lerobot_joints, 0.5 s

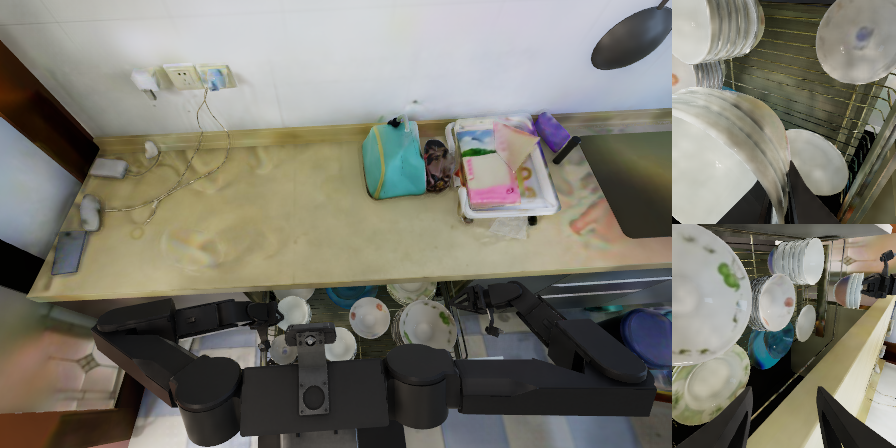R joints -39 97 83 -95 45 -32 -58, 215 -413 3, 4 78 -62, 4 62 78, 45. L joints 50 -54 -92 128 -48 -48 7, 237 136 -108, 8 -48 -87, -8 87 -49, 9. Camera -11 -49 1021, 46 -2 -89, -7 -100 -1
{"right_j1.pos": -38.8, "right_j2.pos": 96.6, "right_j3.pos": 82.9, "right_j4.pos": -95.4, "right_j5.pos": 45.4, "right_j6.pos": -32.0, "right_j7.pos": -58.5, "right_grip.pos": 45, "left_j1.pos": 50.1, "left_j2.pos": -54.4, "left_j3.pos": -92.2, "left_j4.pos": 128.1, "left_j5.pos": -48.4, "left_j6.pos": -48.3, "left_j7.pos": 7.0, "left_grip.pos": 9}

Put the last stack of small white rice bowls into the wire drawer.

{"right_j1.pos": -38.8, "right_j2.pos": 96.6, "right_j3.pos": 82.9, "right_j4.pos": -95.4, "right_j5.pos": 45.4, "right_j6.pos": -32.0, "right_j7.pos": -58.5, "right_grip.pos": 46, "left_j1.pos": 44.2, "left_j2.pos": -47.5, "left_j3.pos": -93.7, "left_j4.pos": 118.6, "left_j5.pos": -50.1, "left_j6.pos": -45.2, "left_j7.pos": 3.5, "left_grip.pos": 3}
